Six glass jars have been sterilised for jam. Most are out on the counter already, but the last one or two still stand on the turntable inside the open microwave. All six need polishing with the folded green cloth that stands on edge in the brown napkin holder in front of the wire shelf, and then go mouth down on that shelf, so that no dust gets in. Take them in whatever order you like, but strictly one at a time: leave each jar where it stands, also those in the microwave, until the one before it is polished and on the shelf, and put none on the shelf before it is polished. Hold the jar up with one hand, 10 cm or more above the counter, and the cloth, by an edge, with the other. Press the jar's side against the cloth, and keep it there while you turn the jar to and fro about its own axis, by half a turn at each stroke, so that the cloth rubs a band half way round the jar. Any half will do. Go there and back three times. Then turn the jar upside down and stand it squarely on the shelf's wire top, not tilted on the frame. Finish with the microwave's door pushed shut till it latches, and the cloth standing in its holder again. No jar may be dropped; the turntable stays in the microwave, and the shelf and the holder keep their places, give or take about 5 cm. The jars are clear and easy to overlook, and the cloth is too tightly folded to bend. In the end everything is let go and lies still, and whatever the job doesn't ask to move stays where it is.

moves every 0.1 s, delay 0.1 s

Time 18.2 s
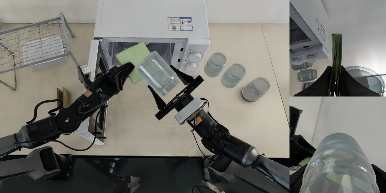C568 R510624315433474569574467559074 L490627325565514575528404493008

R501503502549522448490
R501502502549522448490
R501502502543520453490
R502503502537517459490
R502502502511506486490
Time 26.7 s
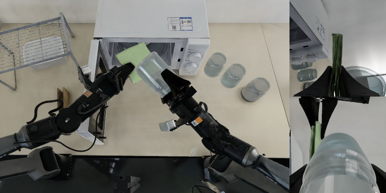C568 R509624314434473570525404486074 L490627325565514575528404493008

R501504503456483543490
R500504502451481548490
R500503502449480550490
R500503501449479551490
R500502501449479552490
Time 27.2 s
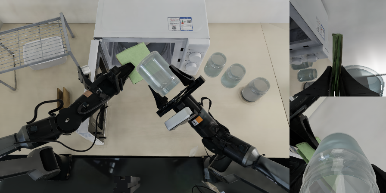C568 R510624315434474570570444545074 L490627325565514575528404493008

R500503501449479551490
R500502501450480551490
R500502501450480551490
R499502501450480551490
R500502501450480551490
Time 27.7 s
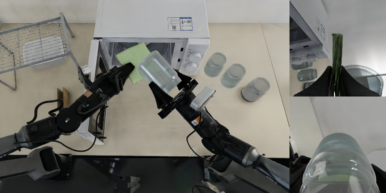C568 R511624316434473570558541571074 L490627325565514575528404493008

R499502500450479551490
R499502500450479551490
R499502500450479551490
R499502500455481545490
R499501501461484540490
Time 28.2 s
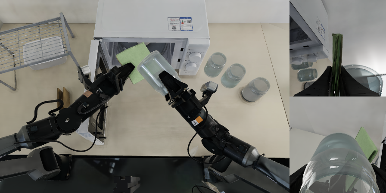C568 R511625317434472570487596526074 L490627325565514575528404493008

R499502501475490524490
R499502500488495511490
R499502500496498503490 L496512502
L493524503
L498529510501501506493
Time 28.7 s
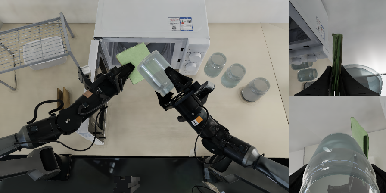C568 R511626317434473570459591497074 L490628325566513574527404493008

R500498500 L504530517504502513493
R501494500 L508520528505502517493
R501493500 L510513536503502517493
R501493500 L509506538502502515493
R502494500 L502502538502502515493
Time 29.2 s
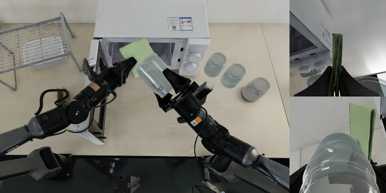C568 R510628316433475570461592495074 L492631335565516574539409486008

R502494500 L497500538501502514493
R502495501 L493499539501501514493
R501496501 L495504526499501510493
R501497501 L487505522498501511493
L479503523498501513493
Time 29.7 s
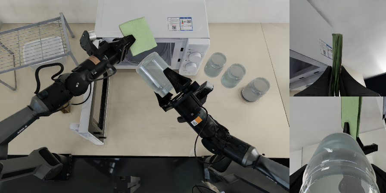C568 R511627316433474570460592496074 L490625349563521575550415481008

L473500527498501515493
L480503520498501512493
L476505513496500512493
L470506510495500512493
L463504510494499513493
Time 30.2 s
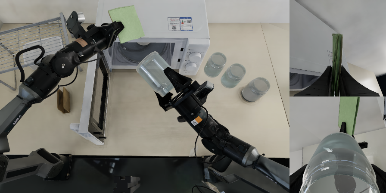C568 R511626317434473570460591496074 L481620357560529575561424480008

L472505507495499510493
L471503501495499509493
L466503498495499510493
L459500496494498511493
L469500496496499508493
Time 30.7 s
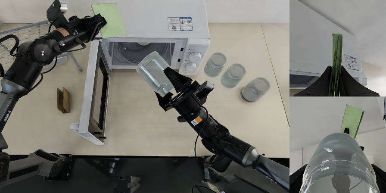C568 R511626317434473570460591496074 L467618360553540575572432485008

L469502493495498509493
L465504490494498510493
L459504488493497511493
L469505490495498508493
L470508489494498508493
